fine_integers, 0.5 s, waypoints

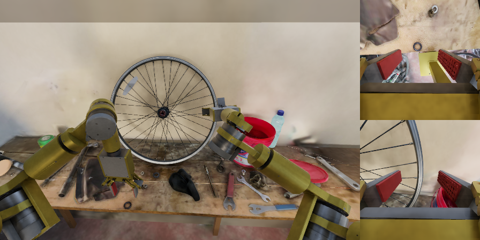R 739 -158 287, 93 -4 -37, 0 -100 10, 72. L 455 205 82, 0 -1 -100, -9 -100 1, 72. Base. Camera 55 -1 641, 86 1 -52, 1 -100 0
73858,-15755,28710,25339,844,17105,7241,45469,20550,8243,31288,-1345,66,7193,0,0,0

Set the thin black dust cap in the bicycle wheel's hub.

75484,-15878,28121,25323,837,17083,5704,45675,20708,6020,31318,-1363,130,5523,-7,4,1
